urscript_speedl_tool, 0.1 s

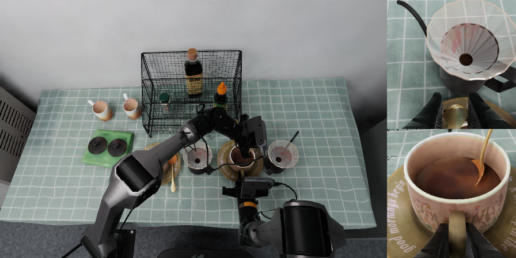R 132 821 212, 3 50 87, 100 1 -4, 11. L 180 729 295, 71 70 -5, -6 -2 -100, 16. Camera 873, -4 90 43, 100 5 0

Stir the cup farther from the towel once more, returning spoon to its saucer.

speedl(in_tool([0.000, 0.000, 0.000, 0.00, 0.00, 0.00]), a=5) # right
rq_move(255) # right
speedl(in_tool([-0.022, 0.048, -0.013, -0.05, 0.01, 0.01]), a=5) # left
rq_move(255) # left
